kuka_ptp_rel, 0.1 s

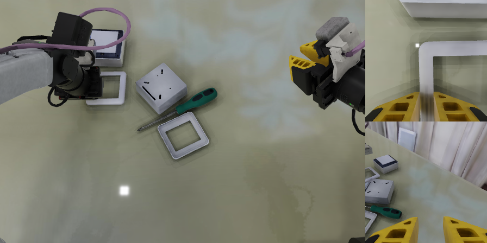R joints 3 59 37 1 -31 -22, 330 -206 231, 77 56 -31, 62 -76 17, 23. L joints -16 112 70 -29 -4 -14, 403 205 19, 33 -3 -94, -3 -100 2, 12. Camera -22 4 730, 43 -1 -90, -3 -100 0

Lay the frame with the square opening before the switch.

R: GRIP(23.5)
L: PTP_REL {A1 0.06, A2 0.10, A3 0.12, A4 -0.16, A5 0.11, A6 0.02}
L: GRIP(32.5)
